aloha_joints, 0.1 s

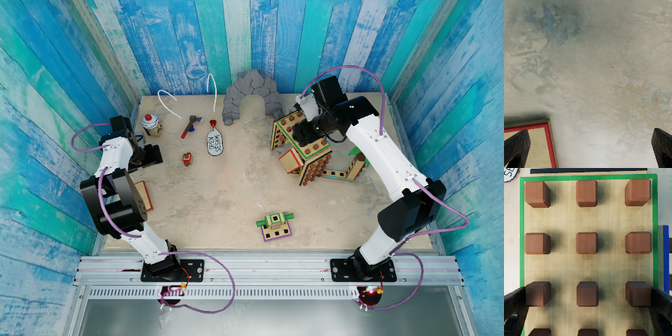R joints 25 96 101 -64 -4 -6, 370 -122 249, 43 28 -86, 53 -85 -2, 77. L joints 20 98 73 -48 4 0, 355 425 89, 28 4 -96, 33 -94 6, 86. Camera -152 25 943, 49 2 -87, 0 -100 -2
[0.357, 1.717, 1.271, -0.836, 0.062, 0.002, 0.95, 0.432, 1.674, 1.758, -1.114, -0.077, -0.106, 0.85]

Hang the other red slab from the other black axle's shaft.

[0.437, 1.814, 1.368, -1.001, 0.033, 0.054, 0.96, 0.432, 1.674, 1.758, -1.114, -0.077, -0.106, 0.40]
